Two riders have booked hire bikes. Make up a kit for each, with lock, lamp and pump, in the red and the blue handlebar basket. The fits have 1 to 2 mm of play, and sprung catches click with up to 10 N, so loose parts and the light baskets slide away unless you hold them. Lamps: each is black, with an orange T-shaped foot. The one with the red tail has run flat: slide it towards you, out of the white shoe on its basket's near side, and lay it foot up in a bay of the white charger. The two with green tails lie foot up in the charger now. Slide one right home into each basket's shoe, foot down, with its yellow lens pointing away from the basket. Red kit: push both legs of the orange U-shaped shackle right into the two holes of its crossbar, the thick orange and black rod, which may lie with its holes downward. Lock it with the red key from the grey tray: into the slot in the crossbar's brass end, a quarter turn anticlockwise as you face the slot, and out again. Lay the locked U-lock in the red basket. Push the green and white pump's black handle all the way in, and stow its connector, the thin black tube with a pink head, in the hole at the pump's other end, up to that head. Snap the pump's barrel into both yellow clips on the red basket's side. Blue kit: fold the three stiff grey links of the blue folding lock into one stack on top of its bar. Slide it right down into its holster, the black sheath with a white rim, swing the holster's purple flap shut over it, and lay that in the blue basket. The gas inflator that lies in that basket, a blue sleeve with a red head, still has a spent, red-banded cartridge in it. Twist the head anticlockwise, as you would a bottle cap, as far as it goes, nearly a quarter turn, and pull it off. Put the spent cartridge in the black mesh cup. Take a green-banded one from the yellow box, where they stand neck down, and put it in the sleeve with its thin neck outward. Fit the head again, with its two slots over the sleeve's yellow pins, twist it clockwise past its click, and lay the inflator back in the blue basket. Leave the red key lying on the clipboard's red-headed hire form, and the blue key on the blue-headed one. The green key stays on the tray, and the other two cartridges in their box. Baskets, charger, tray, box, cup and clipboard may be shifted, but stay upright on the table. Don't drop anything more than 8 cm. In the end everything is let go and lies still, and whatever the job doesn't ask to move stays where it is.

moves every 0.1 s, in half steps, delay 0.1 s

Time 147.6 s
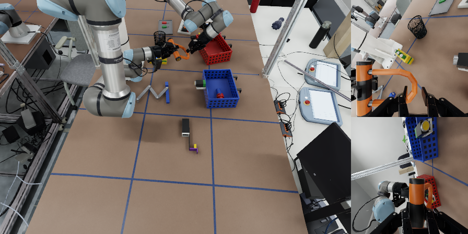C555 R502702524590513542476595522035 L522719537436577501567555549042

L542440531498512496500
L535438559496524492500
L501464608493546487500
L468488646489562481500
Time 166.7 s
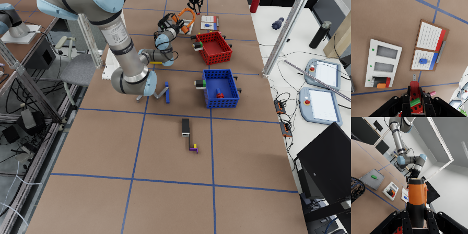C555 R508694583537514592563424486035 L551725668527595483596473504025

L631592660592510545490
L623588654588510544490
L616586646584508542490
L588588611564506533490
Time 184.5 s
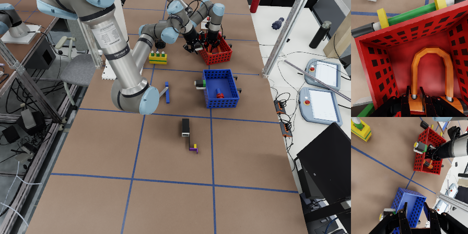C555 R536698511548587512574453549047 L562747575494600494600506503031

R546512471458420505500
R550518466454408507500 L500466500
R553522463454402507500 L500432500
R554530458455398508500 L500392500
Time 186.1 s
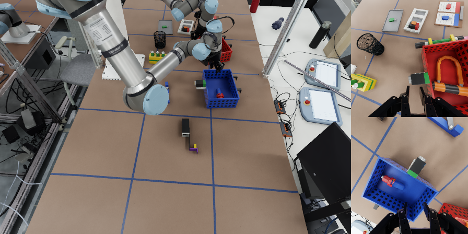C555 R559717488516598514432500574047 L530721561484593534597510520031

R544550422495386503500 L283524409583476515500
R543558420499386502500 L283524407583474515500
R542564418502386501500 L283524407583474515500
R539566421503392500500 L304520416574478513500
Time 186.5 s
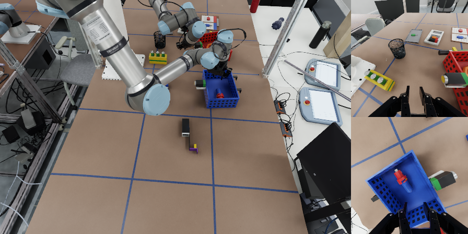C555 R564723478506598517406500534047 L505725550473574561594507534031

R535564423506398499500 L326518426568480511500
R528548443504426498500 L375510449548486507500
R518530461503450500500 L418504468530492504500
R512516479503472500500 L452502483516496502500
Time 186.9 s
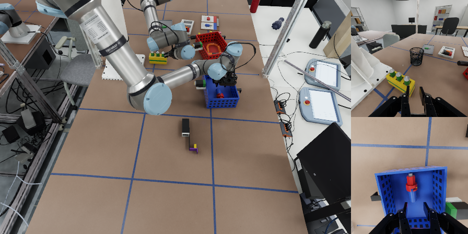C555 R568731470499598520400500495047 L485727541465555576591500542031

R506506489500486500500 L476500491509498502500
R504502495 L488500496
R504498498 L494500498
R504498498
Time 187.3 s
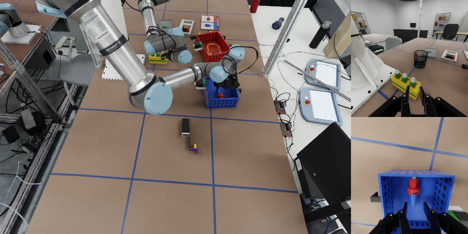C555 R568732469498598520401500490047 L483727541464552577591500542031

hold
hold
hold
hold
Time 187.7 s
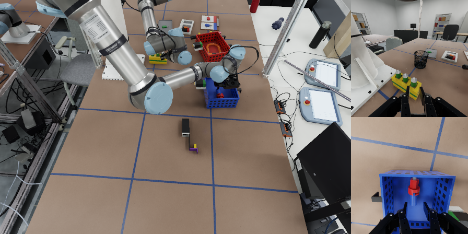C555 R569732469498598520401500490047 L483727541464552577590500543031

hold
R499520514500504500500 L494512521498500499508
R499540527501508498500 L486526540498500499508
R499562537503510500500 L477538558498500499508
R497578546502510501500 L469546568500500500508
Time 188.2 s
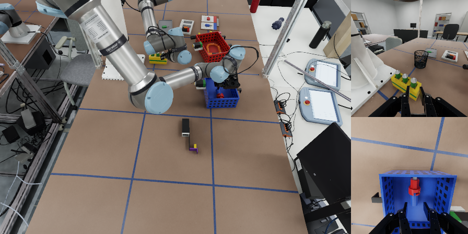C555 R569734470499598520400500492047 L482728543464553577591500543034

R496584540502508501500 L470542563500500500505
R495588535 L474538556
R496576527 L482526539
R495566522 L489518524
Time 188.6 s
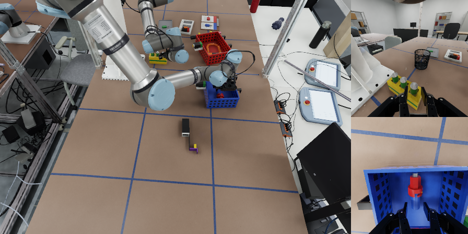C555 R569745475499598521400500496047 L478733551464553577591500542039

R496546515 L493510515
R497530510 L497506508
R497518508 L496504505
R496510505 L498502503
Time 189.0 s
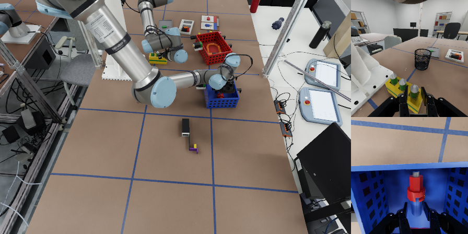C555 R569749476499598521400500496047 L478734552464553577591500542039

R496506505
R495504503
R496502502
hold
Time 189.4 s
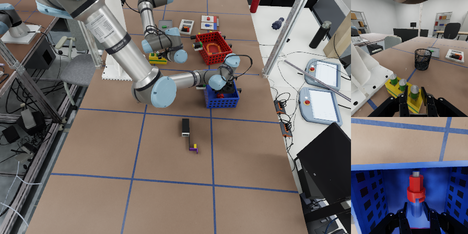C555 R569749476499598521400500496047 L478734552464553577591500543039

hold
hold
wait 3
R501500498500500500460 L501500498500500500462
R500500500500500500460 L501500498500500500462
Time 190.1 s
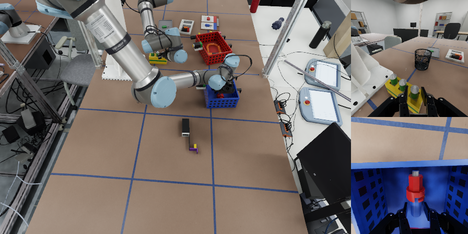C555 R568749477499598521400500496047 L478734552464553577591500543039

R500500500500500500460 L501500498500500500462
hold
R500500500500500500464 L501500498500500500469
R500500500500500500470 L501500498500500500478
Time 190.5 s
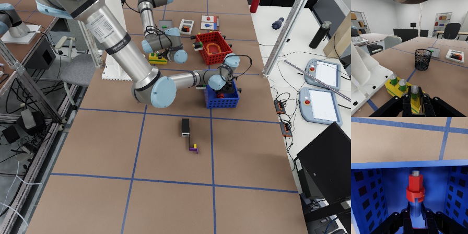C555 R568749477499598521400500496030 L478734552464553577590500543022

R500500500500500500470 L500500500500500500478
R500500500500500500470 L500500500500500500478
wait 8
R500472500 L502472501
R500444500 L502442501
R502414501 L502414501498500499490
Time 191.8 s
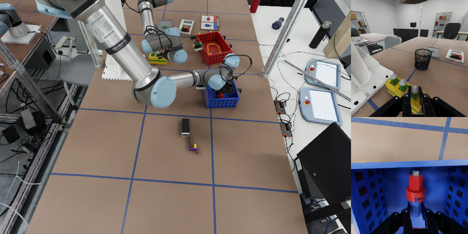C555 R568748477499598521400500496030 L477733552464553577591500542022

R504394498 L505396504497500498490
R504386498 L517398501476500489490
R502384497 L531404499458500479490
R501410498 L545432498435498469490
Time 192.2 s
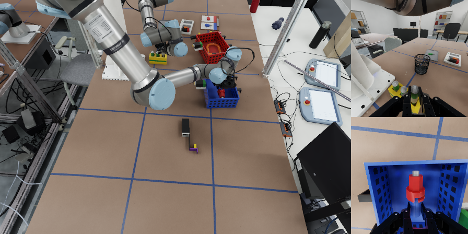C555 R568736477499598521400500496030 L478721551465558574591500542022

R501438498 L557458496419498461490
R501464498 L563484494408498455490
R501480498 L567502492401498452490
R501490498 L571524490398498452490
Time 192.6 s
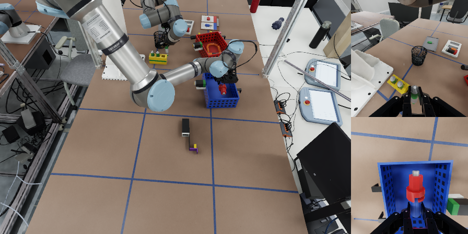C555 R568729477499598521400500496030 L485718550477584549590500543022

R501494498 L573538489396498451490
R501496498 L570554489399498453490
L567566489402498453490
L563576489407498457490
